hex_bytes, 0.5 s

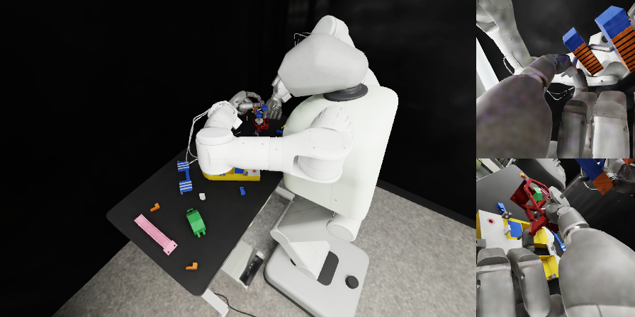R 140 685 893, -29 2 -96, -1 -100 -1, 30, tips -46 -77 197, -45 -117 199, -24 -79 96, -4 -83 91, 16 -88 80. L 105 553 857, 95 26 15, -17 5 98, 11, tips -40 84 193, -41 103 193, -25 76 100, -5 79 94, 14 83 85. Camera 935, 0 74 67, 100 0 0

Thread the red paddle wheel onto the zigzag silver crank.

7ED85F8128E07FE95FD92800800800800800800800800800800800800800800800800800800800800800FFF800800800800800800800800800800800800800800800
